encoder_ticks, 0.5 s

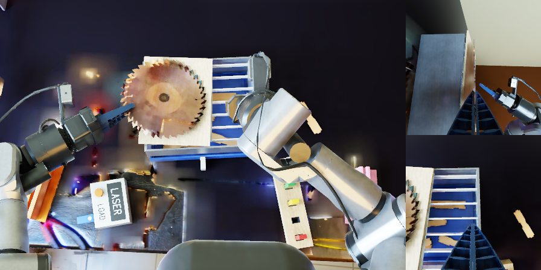R joints -44 -31 40 -100 157 -86 139, 468 -101 136, 47 4 -88, 8 -100 0, 0. L joints -22 26 4 -47 -60 -71 -65, 451 172 130, 56 -82 -12, 7 -10 99, 1. Camera 134 2 1142, 25 1 -97, 2 -100 0
1547,1695,2499,909,3829,1075,3630,0,1803,2339,2088,1508,1360,1246,1306,1

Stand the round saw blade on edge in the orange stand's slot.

1547,1695,2499,909,3829,1075,3630,0,1913,2575,2047,1063,1242,1320,961,0
